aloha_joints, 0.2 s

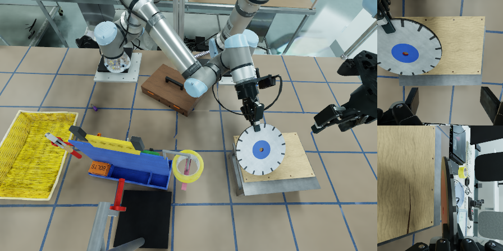R joints 139 -51 80 -175 -115 -69, 564 287 269, 81 28 -52, 52 7 85, 10. L joints -74 -110 -57 -103 90 191, 640 413 412, 0 0 -100, -8 100 0, 76. Camera 860 13 813, -48 5 -87, 1 100 5
[-1.299, -1.913, -0.991, -1.793, 1.569, 3.334, 0.87, 2.418, -0.887, 1.394, -3.058, -2.014, -1.208, 0.11]

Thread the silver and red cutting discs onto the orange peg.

[-1.299, -1.913, -0.991, -1.793, 1.569, 3.334, 0.87, 2.247, -1.209, 1.687, -2.832, -1.745, -1.098, 0.00]
